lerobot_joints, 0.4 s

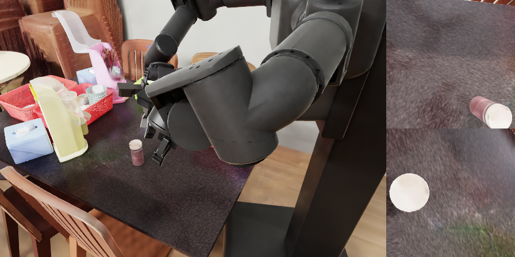R joints 96 -156 -70 -91 -128 31 -46, 444 -6 134, 27 15 -95, 48 -87 0, 61. L joints 91 116 64 -132 122 25 56, 331 167 182, 32 -11 -94, -34 -94 0, 96. Camera 169 759 700, 12 -81 -57, -99 -14 0
{"right_j1.pos": 95.8, "right_j2.pos": -156.4, "right_j3.pos": -70.5, "right_j4.pos": -91.0, "right_j5.pos": -127.8, "right_j6.pos": 30.9, "right_j7.pos": -46.1, "right_grip.pos": 57, "left_j1.pos": 90.9, "left_j2.pos": 115.7, "left_j3.pos": 64.2, "left_j4.pos": -132.4, "left_j5.pos": 121.7, "left_j6.pos": 24.6, "left_j7.pos": 55.9, "left_grip.pos": 90}

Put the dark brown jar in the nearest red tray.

{"right_j1.pos": 95.4, "right_j2.pos": -158.0, "right_j3.pos": -70.7, "right_j4.pos": -88.1, "right_j5.pos": -126.8, "right_j6.pos": 31.8, "right_j7.pos": -43.8, "right_grip.pos": 57, "left_j1.pos": 90.9, "left_j2.pos": 115.7, "left_j3.pos": 64.2, "left_j4.pos": -132.4, "left_j5.pos": 121.7, "left_j6.pos": 24.6, "left_j7.pos": 55.9, "left_grip.pos": 90}
